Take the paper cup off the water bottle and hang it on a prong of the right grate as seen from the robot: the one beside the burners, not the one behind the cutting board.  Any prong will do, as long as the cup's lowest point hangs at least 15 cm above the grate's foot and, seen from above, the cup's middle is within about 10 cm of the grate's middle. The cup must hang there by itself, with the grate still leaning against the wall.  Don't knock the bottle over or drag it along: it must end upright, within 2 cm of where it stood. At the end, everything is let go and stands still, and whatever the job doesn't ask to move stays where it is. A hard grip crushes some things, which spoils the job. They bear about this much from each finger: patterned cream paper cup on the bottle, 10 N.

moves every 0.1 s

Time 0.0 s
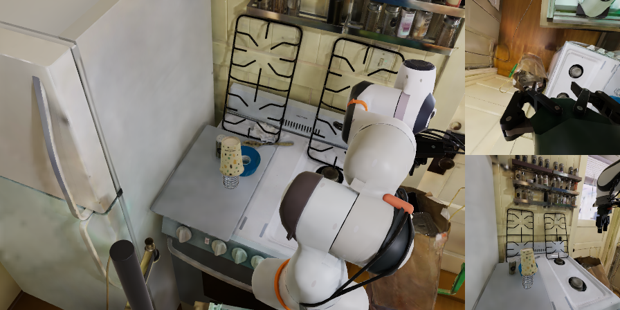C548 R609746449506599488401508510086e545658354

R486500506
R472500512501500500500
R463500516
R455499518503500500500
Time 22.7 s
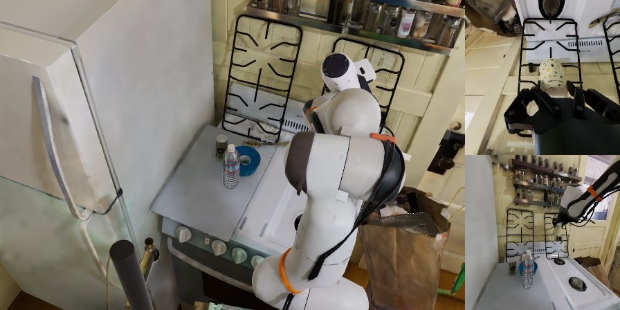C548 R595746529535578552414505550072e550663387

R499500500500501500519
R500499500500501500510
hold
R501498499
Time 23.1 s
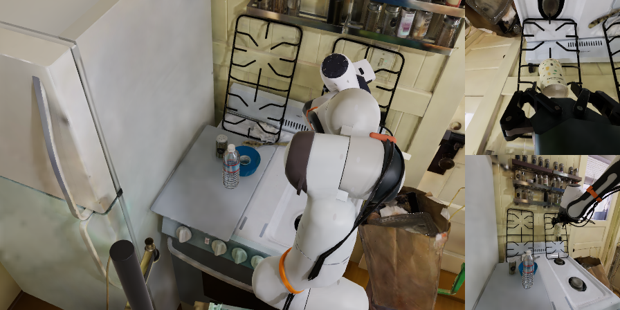C548 R595746530535578552414505550086e550663388

R501498499
R501498499
R501498499
R501498499
R501498499
R500498499
R497489494
R494480490
R489465482
R484454474
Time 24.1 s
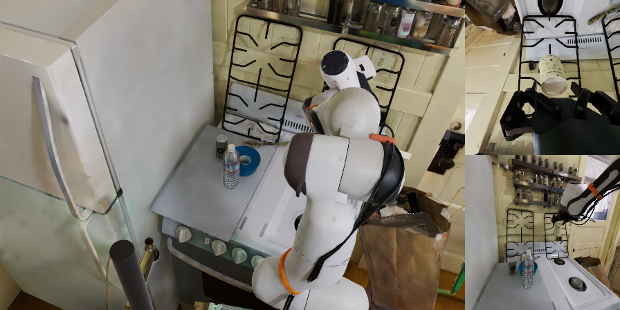C548 R594741529536577553414505551086e549662385

R479445466
R476441461497499500500
R480459466497498500500
R485480472497498501500
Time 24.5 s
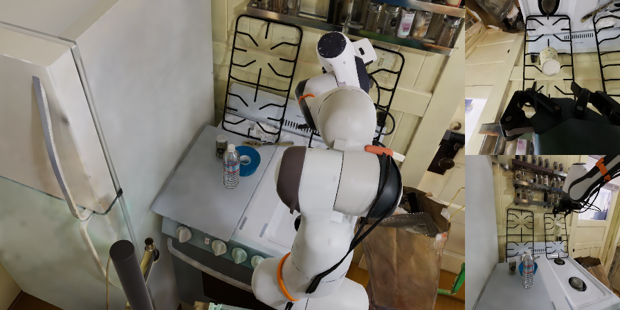C548 R590723524537576554415505552086e545659375

R490499479496498501500
R494508484496498501500
R494509487496498501500
R495507489496498501500
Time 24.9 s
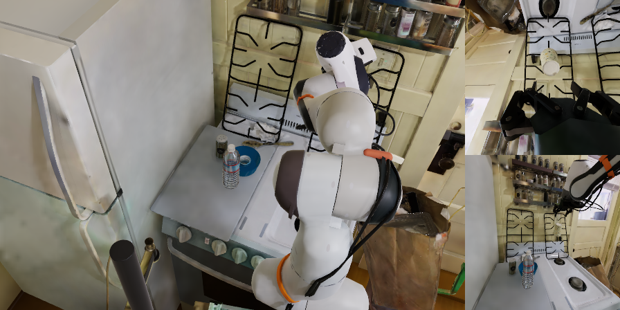C548 R589723522537576553415505552086e544659373

R495506489497498501500
R495505489497498501500
R495505490497498501500
R495505490497498501500
R495505490497498501500
R495505490497498501500
R495505490497498501500
R495503490497498501500
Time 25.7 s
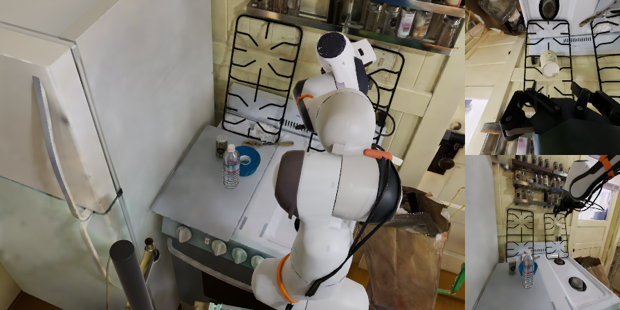C548 R588724521536577552414505551086e544659373

R497501491
R499499494
R500499495
R500500497
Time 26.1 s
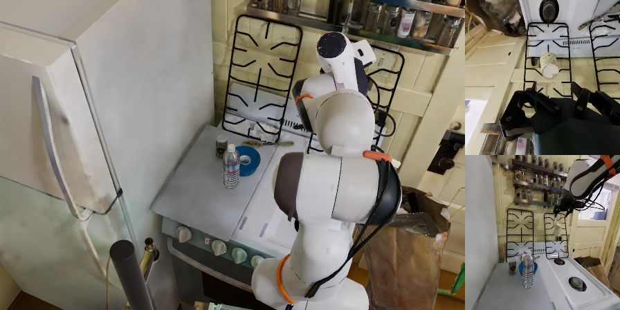C548 R588724520535578552414506550086e544659372

R500500497
R501500498
R501500498
R501499498
R501499498
R501499498
R501499498
R501499498
R501499498
R501500498
hold
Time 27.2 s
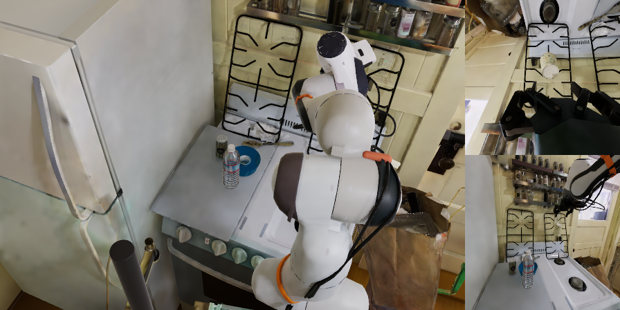C548 R588724519535578552414506550086e543659371

hold
hold
hold
hold
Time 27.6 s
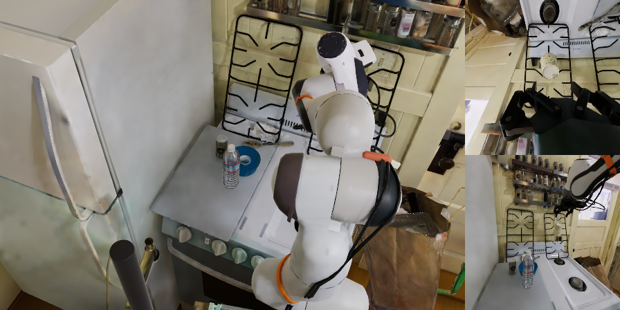C548 R588724519535578551414506550086e543659371

hold
hold
hold
hold
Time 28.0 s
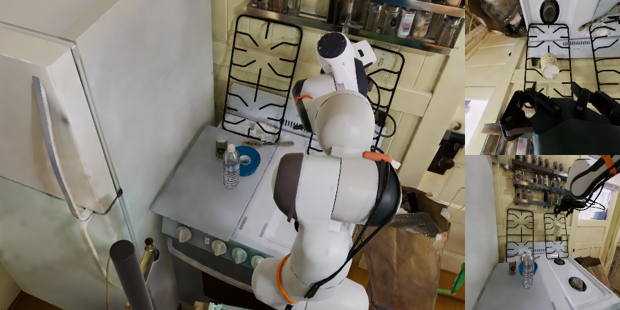C548 R588724519535578551414506550086e543659371

done
